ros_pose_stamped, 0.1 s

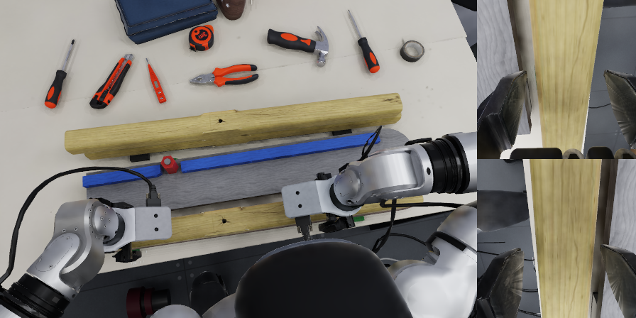R 149 -107 93, -1 17 -99, 100 -4 -2, 61. L 166 221 93, -2 -8 -100, -100 5 1, 60. Camera 86 52 682, 30 -6 -95, -19 -98 0
right_pose: {position: {x: 0.1495, y: -0.1066, z: 0.0932}, orientation: {x: -0.718, y: -0.691, z: -0.056, w: 0.065}}
right_gripper: {position: 0.0609}
left_pose: {position: {x: 0.1664, y: 0.2212, z: 0.0925}, orientation: {x: 0.690, y: -0.723, z: 0.023, w: 0.034}}
left_gripper: {position: 0.0605}

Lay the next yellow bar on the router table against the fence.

right_pose: {position: {x: 0.1507, y: -0.1071, z: 0.0945}, orientation: {x: -0.721, y: -0.687, z: -0.058, w: 0.063}}
right_gripper: {position: 0.0615}
left_pose: {position: {x: 0.1664, y: 0.2209, z: 0.0946}, orientation: {x: 0.690, y: -0.722, z: 0.025, w: 0.035}}
left_gripper: {position: 0.0616}
